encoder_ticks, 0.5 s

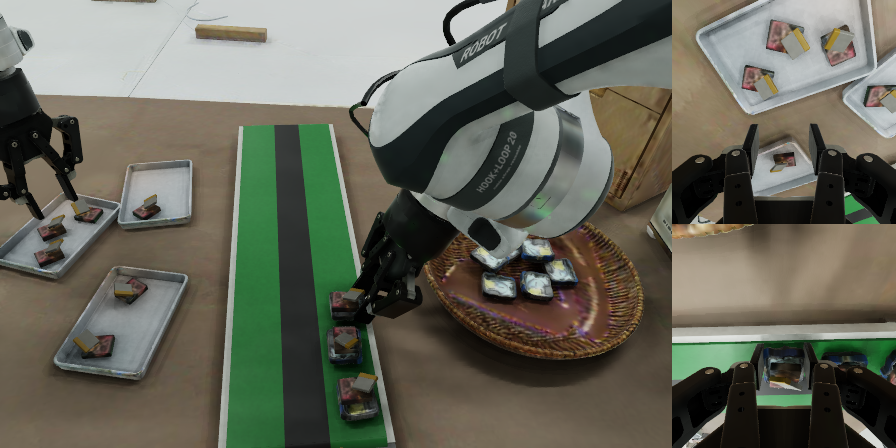R joints -2 0 31 -141 39 143 84, 410 -68 43, -5 40 -91, -100 -8 2, 36. L joints -9 6 6 -120 -15 117 -45, 526 327 90, -13 -20 -97, 79 -61 2, 44. Camera 6 -17 516, 75 -3 -66, -1 -100 3
2028,2049,2396,449,2494,3677,3009,36,1945,2112,2115,688,1880,3381,1531,44

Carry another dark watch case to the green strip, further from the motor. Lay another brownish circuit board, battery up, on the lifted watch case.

2031,2066,2401,458,2508,3693,2990,49,1974,2186,2125,718,1907,3379,1709,44
